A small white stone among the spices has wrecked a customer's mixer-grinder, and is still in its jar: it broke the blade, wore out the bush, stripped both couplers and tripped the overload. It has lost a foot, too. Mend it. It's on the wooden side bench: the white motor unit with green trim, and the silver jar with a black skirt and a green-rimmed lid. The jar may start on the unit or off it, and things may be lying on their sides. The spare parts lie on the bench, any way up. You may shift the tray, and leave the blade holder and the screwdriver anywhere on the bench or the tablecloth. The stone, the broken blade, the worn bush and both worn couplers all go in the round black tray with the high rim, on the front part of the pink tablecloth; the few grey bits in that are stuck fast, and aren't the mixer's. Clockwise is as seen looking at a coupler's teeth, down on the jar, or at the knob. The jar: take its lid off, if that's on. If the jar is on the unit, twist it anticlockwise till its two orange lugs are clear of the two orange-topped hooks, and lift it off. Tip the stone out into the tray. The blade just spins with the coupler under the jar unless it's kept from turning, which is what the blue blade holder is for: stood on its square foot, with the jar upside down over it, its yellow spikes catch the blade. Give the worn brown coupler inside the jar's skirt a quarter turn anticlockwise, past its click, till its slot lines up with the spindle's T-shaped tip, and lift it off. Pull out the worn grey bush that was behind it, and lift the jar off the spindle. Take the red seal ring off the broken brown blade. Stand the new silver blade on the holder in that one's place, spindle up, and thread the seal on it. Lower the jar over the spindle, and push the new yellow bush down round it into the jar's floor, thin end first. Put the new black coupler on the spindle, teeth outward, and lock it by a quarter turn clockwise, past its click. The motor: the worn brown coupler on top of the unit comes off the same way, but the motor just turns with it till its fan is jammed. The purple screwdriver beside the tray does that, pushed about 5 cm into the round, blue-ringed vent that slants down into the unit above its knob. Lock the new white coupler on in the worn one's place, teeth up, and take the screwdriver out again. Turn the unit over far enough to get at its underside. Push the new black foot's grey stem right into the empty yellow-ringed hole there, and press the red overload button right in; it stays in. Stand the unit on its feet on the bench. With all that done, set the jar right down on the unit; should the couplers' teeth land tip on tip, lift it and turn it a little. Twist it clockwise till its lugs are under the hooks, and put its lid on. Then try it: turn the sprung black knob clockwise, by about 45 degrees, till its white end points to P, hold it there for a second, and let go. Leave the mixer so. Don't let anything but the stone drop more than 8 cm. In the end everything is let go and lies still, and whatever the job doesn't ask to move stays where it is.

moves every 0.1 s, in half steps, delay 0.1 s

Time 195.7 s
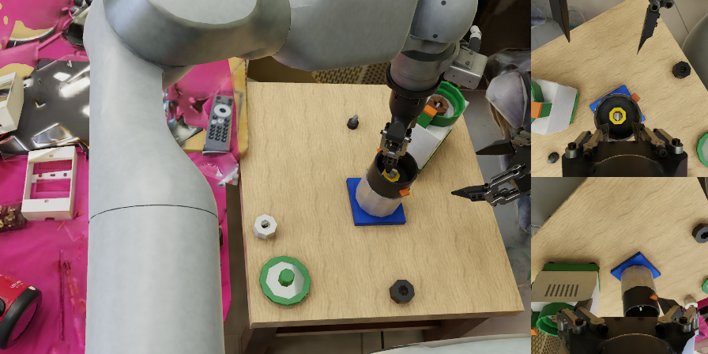C558 R601682366453582533442500419092e670555286 L575683370516598493461500408032e487584333

L512450435500482491500
L513466424497484492500
L513486424499484493500e500404467
L501514432502484496500
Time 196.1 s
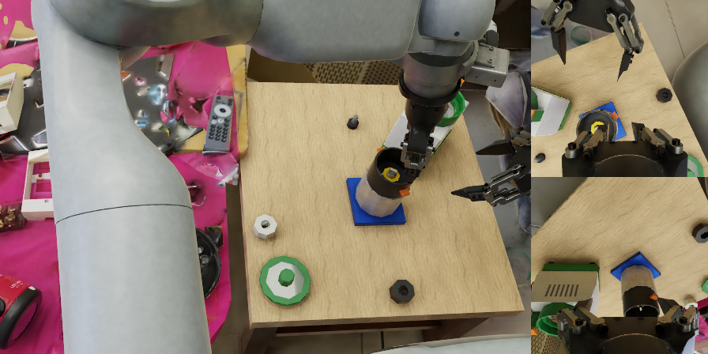C558 R601682366453582533442500419092e670555286 L579674358525597496475503403032e481574329

L495532425499486497500
L497520450498492499500e510458483
L497524454499492497500e507476490
L502538453500486496500
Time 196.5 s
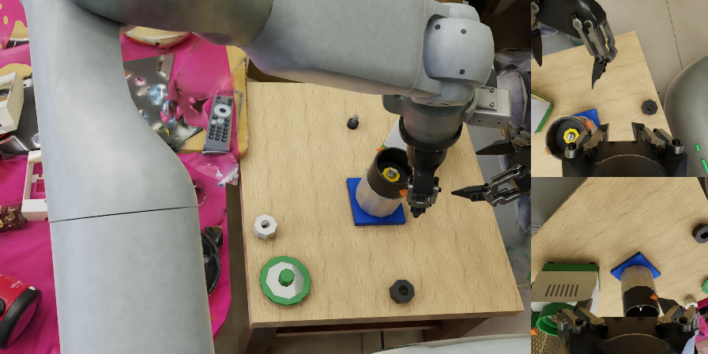C558 R601682366453582533442500419092e670555286 L579679348528596499484503401032e482565326

L500550434495486496500
L502530453497492497500e510492498
L507530461497494497500e521482497
L502548468501490498500
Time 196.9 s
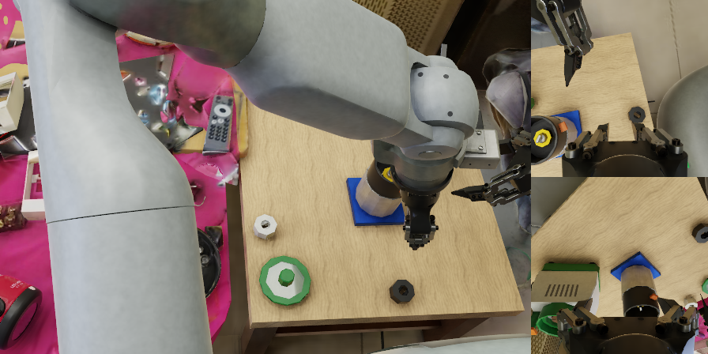C558 R601682366453582533442500419092e670555286 L580687339531595500493502400032e482567327

L499562455497490497500
L502542463497494497500e517508506
L499536478496496498500e521498503
L500534487500496500500
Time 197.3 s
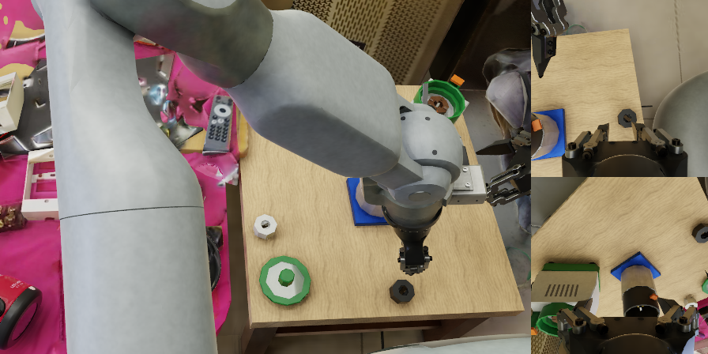C558 R601682366453582533442500419092e670555286 L580698332533594501499501400032e484570328

L498534486498494499500
L500528485
L501522489498498499500
L500518491
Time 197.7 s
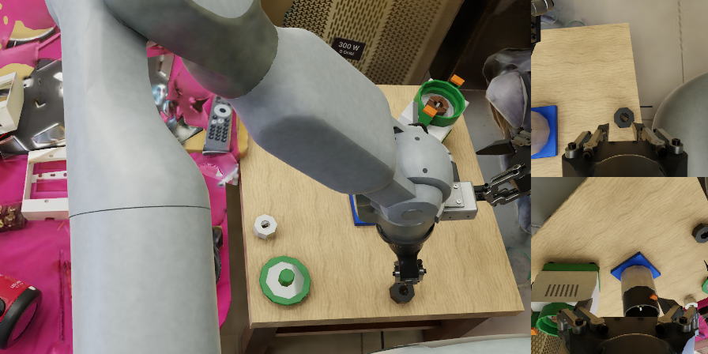C558 R601682366453582533442500419092e670555286 L580702330533594501501501400032e486572329

L500514491498498499500
L501514494
L501512494501498498500
L501512494
